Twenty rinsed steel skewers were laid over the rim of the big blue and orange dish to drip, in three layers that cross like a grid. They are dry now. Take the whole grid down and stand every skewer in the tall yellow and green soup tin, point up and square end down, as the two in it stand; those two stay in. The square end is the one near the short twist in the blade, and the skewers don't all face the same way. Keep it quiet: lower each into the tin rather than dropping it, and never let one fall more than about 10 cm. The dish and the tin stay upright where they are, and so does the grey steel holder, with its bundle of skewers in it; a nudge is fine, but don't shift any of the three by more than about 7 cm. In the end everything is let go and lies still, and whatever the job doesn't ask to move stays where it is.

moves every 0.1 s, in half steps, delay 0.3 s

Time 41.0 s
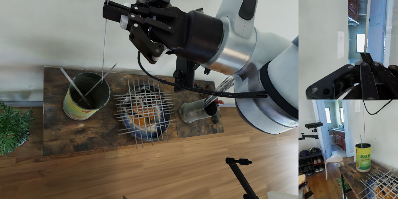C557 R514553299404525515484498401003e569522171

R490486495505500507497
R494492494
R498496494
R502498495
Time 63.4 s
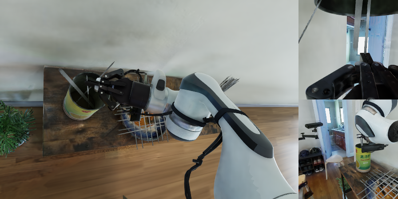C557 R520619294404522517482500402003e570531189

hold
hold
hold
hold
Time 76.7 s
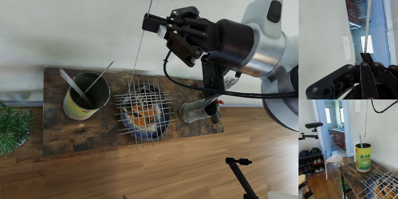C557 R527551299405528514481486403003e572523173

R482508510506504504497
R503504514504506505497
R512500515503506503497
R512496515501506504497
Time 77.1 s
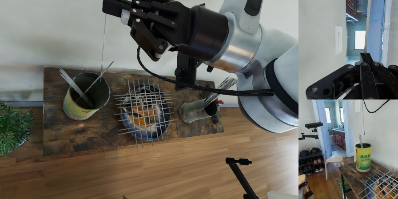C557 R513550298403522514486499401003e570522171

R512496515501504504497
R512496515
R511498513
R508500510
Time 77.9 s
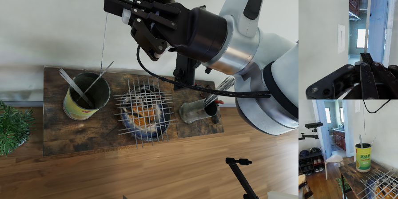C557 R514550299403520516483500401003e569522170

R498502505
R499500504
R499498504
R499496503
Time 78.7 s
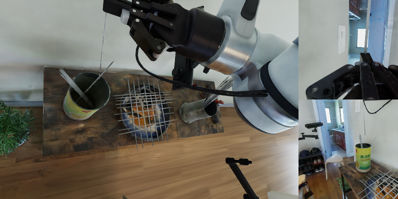C557 R513551300403520516483500401003e570522171

hold
hold
hold
hold
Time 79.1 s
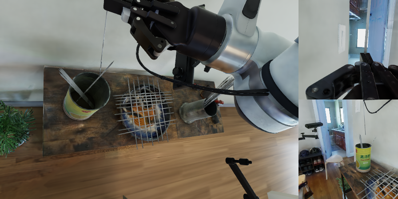C557 R514550300403520516483500401003e570523171

R501510497
R501522497
R506554498
R507582495
R513616493
R514638491
R516646490
R515648488
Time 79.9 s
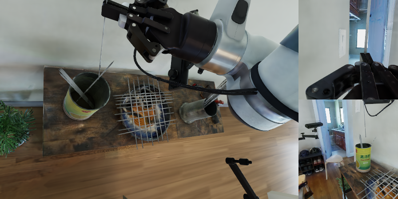C557 R514555301403520516484500401003e570523173

R515644488
R515642488
R516640490
R516638490
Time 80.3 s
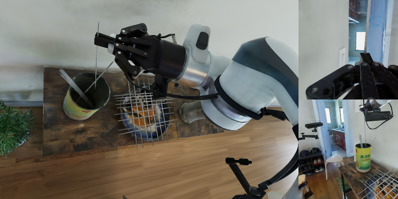C557 R516579300403521515485499401003e571526179

R516624490
R516612492
R514590493
R513574493
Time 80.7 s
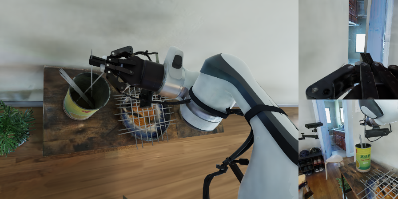C557 R518600300403521515485499401003e572529186

R508550493
R506532494
R504514494
R504502494
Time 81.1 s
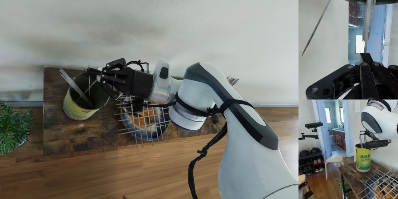C557 R520615299403521515485499401003e573533192

R504498494
R504496494
R504496494
R504496494
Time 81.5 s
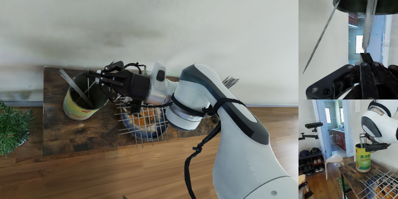C557 R520618299403521515485499401003e573534194

R504496494
R502496493
R499496492
R497496492
R497496492
R499496496
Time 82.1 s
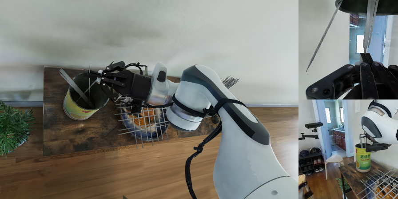C557 R521619300403520516484500401003e574534194

R499496498
hold
hold
hold
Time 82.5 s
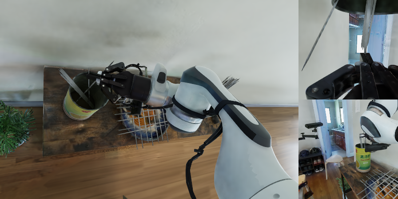C557 R520618299403520516484500401003e574534193

hold
R501502502500500500516
R501502502500500500516
R500502500500500500515
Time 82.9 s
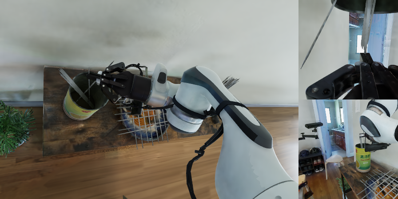C557 R520618299403520516484500401003e574533192

R500502500500500500506
hold
hold
hold
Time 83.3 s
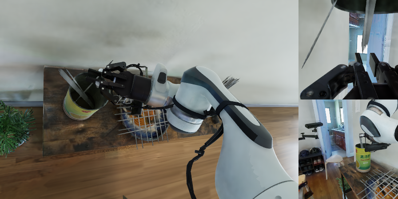C557 R520618299403520516484500401019e574533192

hold
hold
hold
hold
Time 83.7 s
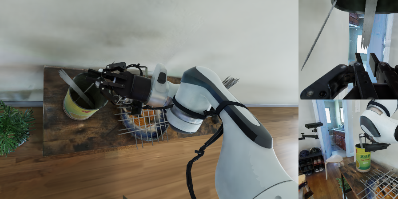C557 R520618299403520516483500401019e574533192

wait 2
R511498494
R523498486
R558496465491502499500
R589492445483502495500
R611490431462508488500
R622488425439512483500
R615488430424518478500
R604490435417522476500
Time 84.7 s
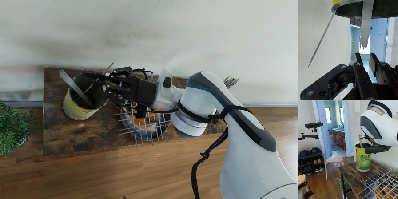C557 R528619296404522518480497402019e575532190

R600500448417528474500
R600510458416532472500
R603520468418536472500
R606526475420540471500
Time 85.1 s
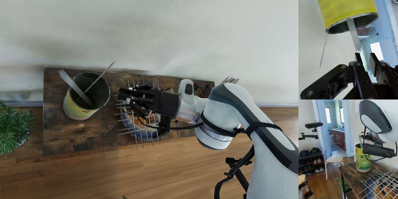C557 R544619289408534518472471409019e577528184

R609530485422546472500
R610532493424548472500
R609534502428552470500
R610536510430554470500
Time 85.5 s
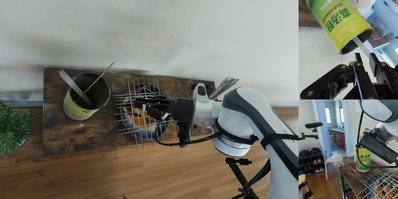C557 R561622285417554516449442436019e578526178

R608540517432558469500
R608546523434560468500
R607554532436564470500
R604560537438566469500
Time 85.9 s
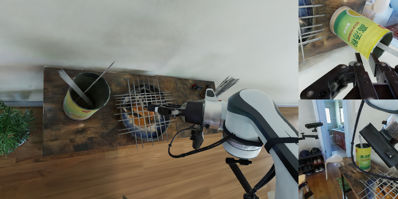C557 R576628284430569515429434474019e578526178

R601564545442568468500
R600566547446570466500
R597568553449572465500
R597568553451574464500
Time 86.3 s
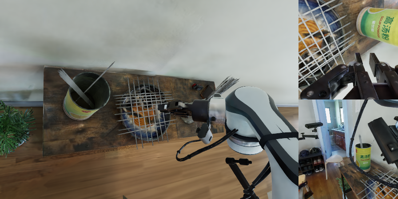C557 R591634286444582514420442516019e579527181

R594570556456576465500
R593572558459578463500
R592576561465580461500
R588578562467580461500
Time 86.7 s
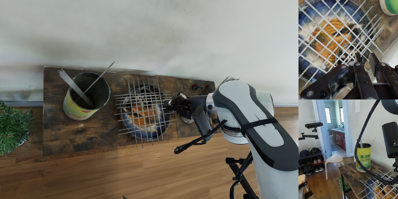C557 R603643292461591511426462556019e579532188

R585584567473578461500
R585590572475576460500
R576594571482556468500
R566594568487538475500
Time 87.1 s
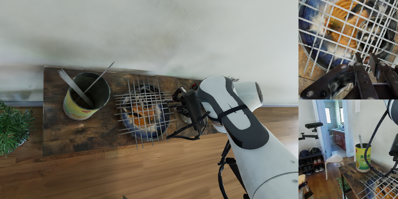C557 R615654298478597508450482585019e578538198

R549576555491522482500
R538558542493512486500
R526536531494508489500
R519522523495506493500
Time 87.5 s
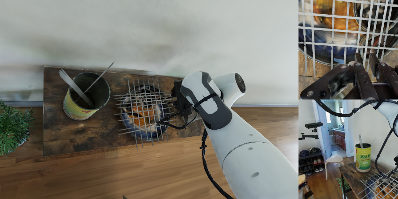C557 R623667306491599505473493596019e576548208

R515512518495506493500
R513510512496504495500
R510506511496504495500
R510506509496504495500
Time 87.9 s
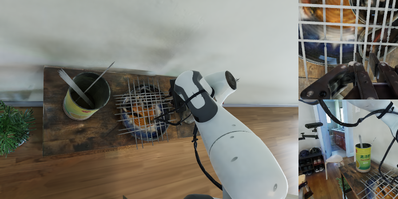C557 R625673309494600503476495597019e576554213

R510504509496504495500
R510504509496504495500
R510504509496504495500
R510504509496504495500
R509504507496502495500
R508504504
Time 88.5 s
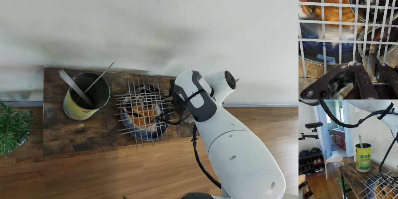C557 R625674310494600503476495597019e576555213

R504502499
R501500496
R499496496
R499496496
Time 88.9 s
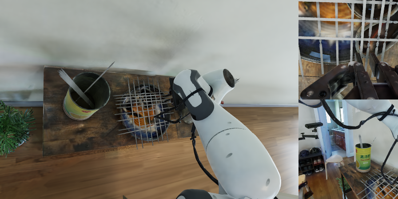C557 R626674311496600503477496597019e577557214

R497496497
R497498497
R497498497
R497498497
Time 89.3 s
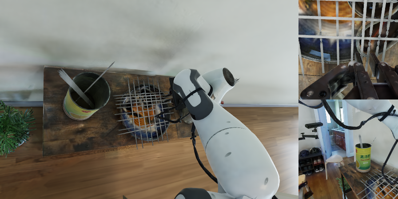C557 R627674311497600502477498597019e577557215

R497498497
R499498496
R499498496
R499500496
R499500496
R499500496
R499500496
R499500496
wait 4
R496502499
R494506500
R494512500
R496514499
R498512501
R501512504
R502508506
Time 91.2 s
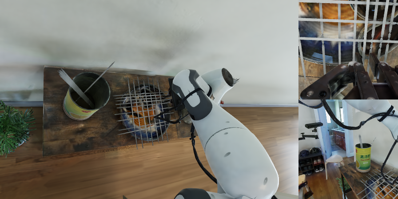C557 R626675310497600501477498597019e576557215

R501508508
R501506510
R501506510
R501506508
